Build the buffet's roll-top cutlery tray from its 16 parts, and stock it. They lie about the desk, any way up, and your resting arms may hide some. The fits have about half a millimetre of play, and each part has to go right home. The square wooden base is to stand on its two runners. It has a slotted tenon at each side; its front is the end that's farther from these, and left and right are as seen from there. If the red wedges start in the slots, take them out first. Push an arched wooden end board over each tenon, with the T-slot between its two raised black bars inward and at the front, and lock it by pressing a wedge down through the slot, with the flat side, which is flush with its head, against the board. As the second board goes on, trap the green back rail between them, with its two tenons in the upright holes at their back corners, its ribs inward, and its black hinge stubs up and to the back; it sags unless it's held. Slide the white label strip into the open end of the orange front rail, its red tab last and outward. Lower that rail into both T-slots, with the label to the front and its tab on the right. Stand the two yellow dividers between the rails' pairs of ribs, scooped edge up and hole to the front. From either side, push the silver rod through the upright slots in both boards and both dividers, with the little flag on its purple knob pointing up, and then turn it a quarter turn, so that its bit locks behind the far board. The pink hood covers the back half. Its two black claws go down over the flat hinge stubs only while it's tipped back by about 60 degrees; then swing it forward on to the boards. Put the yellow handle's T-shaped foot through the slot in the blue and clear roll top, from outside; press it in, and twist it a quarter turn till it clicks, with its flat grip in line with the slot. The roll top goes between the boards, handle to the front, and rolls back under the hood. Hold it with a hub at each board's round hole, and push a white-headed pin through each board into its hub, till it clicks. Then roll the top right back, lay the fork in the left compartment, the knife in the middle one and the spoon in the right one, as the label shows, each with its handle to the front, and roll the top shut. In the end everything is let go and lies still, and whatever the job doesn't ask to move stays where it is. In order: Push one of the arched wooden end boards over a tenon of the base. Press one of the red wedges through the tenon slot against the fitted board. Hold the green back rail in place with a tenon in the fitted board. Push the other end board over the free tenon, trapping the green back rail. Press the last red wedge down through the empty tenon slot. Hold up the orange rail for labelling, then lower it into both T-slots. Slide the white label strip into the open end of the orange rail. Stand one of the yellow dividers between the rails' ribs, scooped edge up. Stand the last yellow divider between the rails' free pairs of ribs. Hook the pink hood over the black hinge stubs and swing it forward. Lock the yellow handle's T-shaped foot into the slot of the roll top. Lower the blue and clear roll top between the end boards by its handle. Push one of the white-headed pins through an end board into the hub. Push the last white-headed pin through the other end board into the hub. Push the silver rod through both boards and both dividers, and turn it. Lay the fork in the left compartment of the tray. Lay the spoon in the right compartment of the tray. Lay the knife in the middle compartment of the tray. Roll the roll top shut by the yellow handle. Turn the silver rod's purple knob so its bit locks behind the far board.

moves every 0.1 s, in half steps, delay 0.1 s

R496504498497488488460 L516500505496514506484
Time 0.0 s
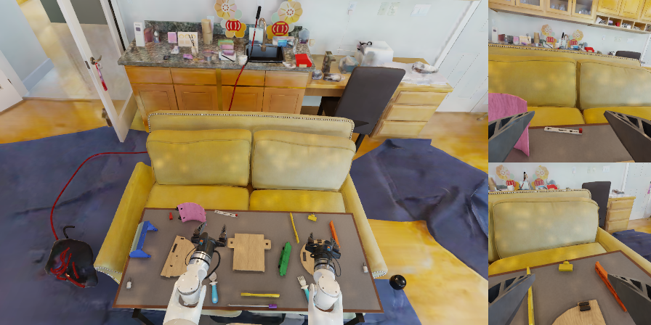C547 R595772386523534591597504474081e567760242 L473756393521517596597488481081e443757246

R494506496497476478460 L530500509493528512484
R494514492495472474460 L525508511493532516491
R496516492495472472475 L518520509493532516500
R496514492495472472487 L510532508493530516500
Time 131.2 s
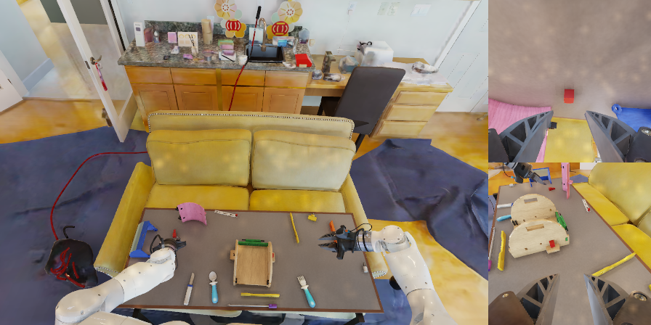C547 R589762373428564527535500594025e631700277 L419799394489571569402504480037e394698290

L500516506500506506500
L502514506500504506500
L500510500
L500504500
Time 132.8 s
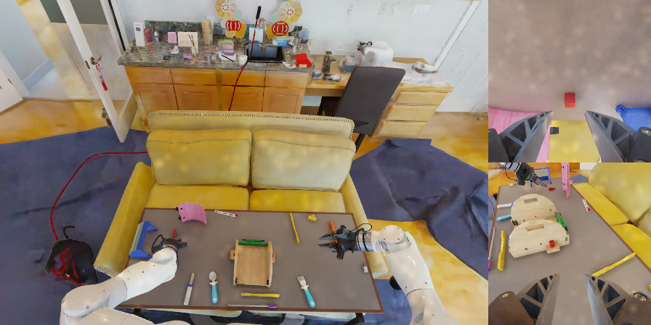C547 R589762373428564527535500594025e631700277 L419802396488571570401500483037e395699293

L490534537
L489530531
L495522520
L495516514
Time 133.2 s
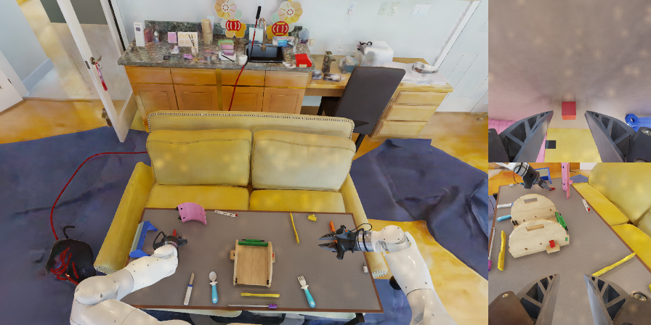C547 R589762373428564527535500594025e631700277 L417808403488571570401500483037e398702300

L498508508
L498504506
L500502504500500500463
L502500502500500500463
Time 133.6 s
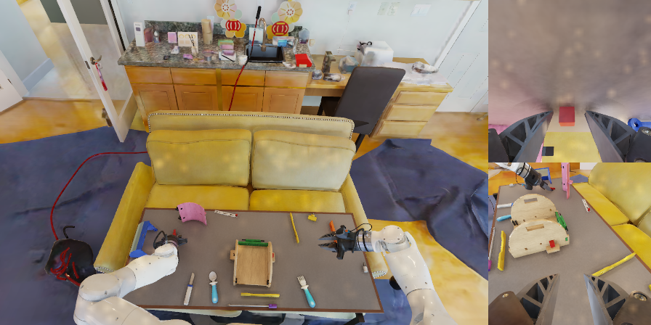C547 R589762373428564527535500594025e631700277 L417810404488571570401500483030e399703302

L502498500500500500478
L502498500500500500486
L502498500500500498486
L502498502500500498486
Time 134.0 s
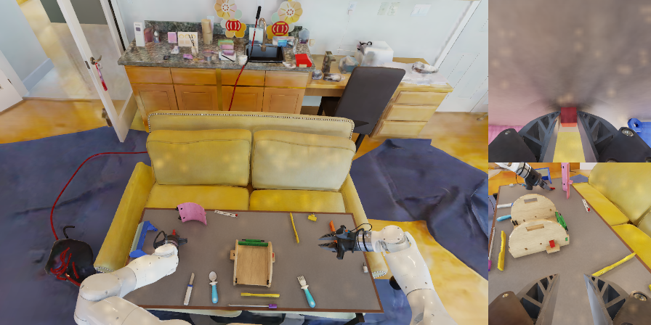C547 R589762373428564527535500594025e631700277 L417810404488571570401499483015e399703302

L502480500
L500462500
L500440504
L502428504
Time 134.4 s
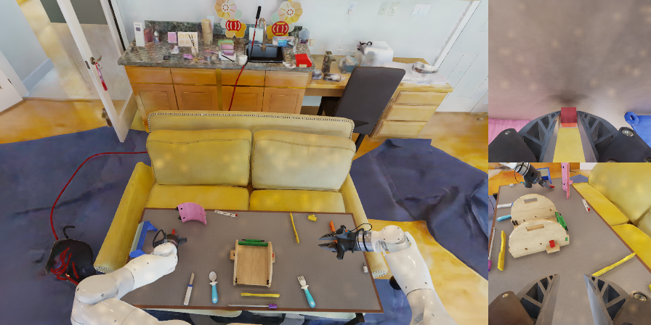C547 R589762373428564527535500594025e631700277 L417806404488571569401500483015e398701300

L504452504
L504480504
L502496500
hold
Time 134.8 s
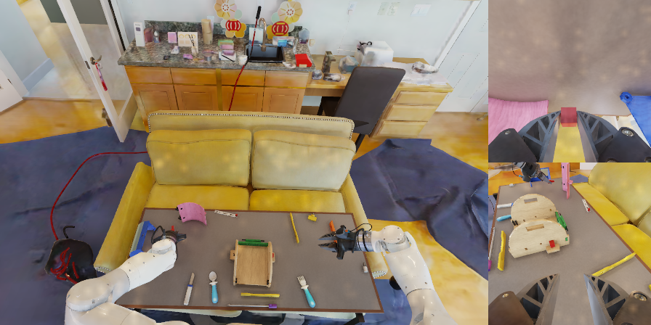C547 R589762373428564527535500594025e631700277 L417799404488571569401500483015e396698297

L500496502
L500496502
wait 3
R515512513494514494507 L522496493492492490490
R531524527488528491507 L541494484481484479490
R535528530485532489500 L557490487479482475490
R535530528485532489500 L558488489481480475490
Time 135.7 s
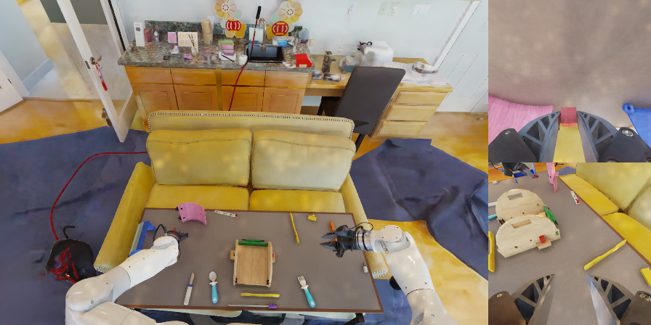C547 R593766377435569532548504588031e631700277 L422798401490578561404507474015e397698298

R533528529486530491500 L557490487481480475490
R531528529486530491500 L555490487479480475490
R535528530487532489500 L555490487479480475490
R533528531487532489500 L551490488479480475490
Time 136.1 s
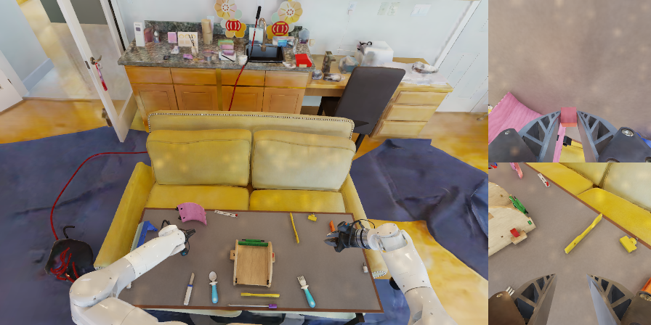C547 R602772383450578538568508573032e631700279 L433797397497588547411519458015e399697302

R529528531486530491500 L551492486479480475490
R531526531486530491500 L550490490481480477490
R536524532486532491500 L551492488479480475490
R534524533488532491500 L551492488479480475490
